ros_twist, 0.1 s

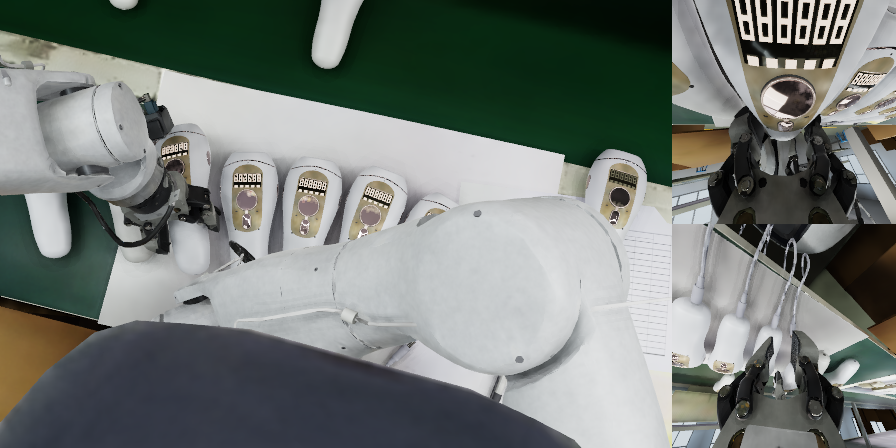R 198 118 58, 11 7 -99, -55 83 0, 24. L 286 201 57, -16 -28 -95, 44 -88 19, 54. Camera 190 -10 974, 16 4 -99, 24 -97 0

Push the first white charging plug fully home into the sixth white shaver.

right_twist: {linear: {x: -0.007, y: 0.039, z: -0.019}, angular: {x: 0.00, y: 0.00, z: 0.00}}
right_gripper: {position: 0.024}
left_twist: {linear: {x: 0.001, y: -0.002, z: -0.013}, angular: {x: 0.00, y: 0.00, z: 0.00}}
left_gripper: {position: 0.041}
